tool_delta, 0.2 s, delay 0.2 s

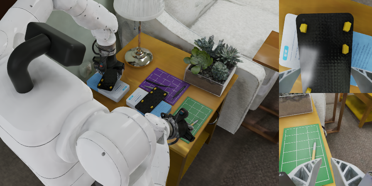R 196 983 642, 58 64 50, 65 0 -76, 22. L -134 1015 953, 0 100 1, -95 0 30, 75. Camera 1089, 0 77 64, 100 0 0

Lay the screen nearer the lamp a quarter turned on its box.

R500500500500500500502 L497500518500501532493
